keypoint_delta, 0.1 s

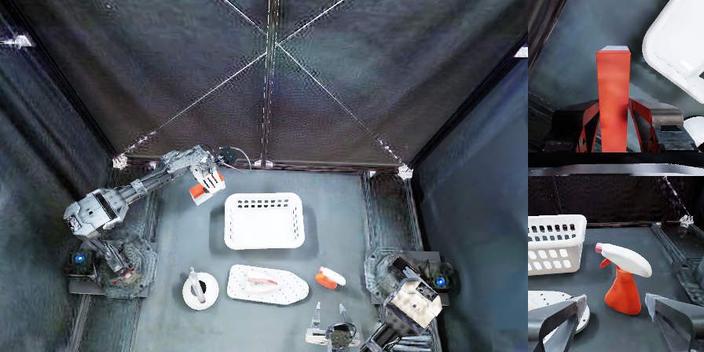R 239 1102 97, 8 32 94, 100 1 -9, 61. L -161 1060 477, 0 100 0, 60 0 -80, 25. Camera 1245, 3 90 44, 100 -3 0

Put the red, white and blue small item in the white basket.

R500500500495500501504500500 L563460479496500507511500500
